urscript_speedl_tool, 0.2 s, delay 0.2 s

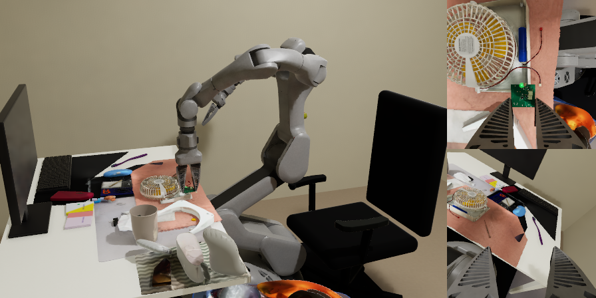R -134 593 2092, -72 63 -28, -60 -36 72, 118. L -139 758 1616, 0 100 1, 95 0 32, 44. Camera 820, 0 34 94, 100 0 0

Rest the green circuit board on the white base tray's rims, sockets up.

speedl(in_tool([0.000, 0.000, 0.000, 0.00, 0.00, 0.00]), a=5) # right
rq_move(3) # right
speedl(in_tool([0.013, -0.011, 0.010, -0.01, 0.02, 0.08]), a=5) # left
rq_move(172) # left
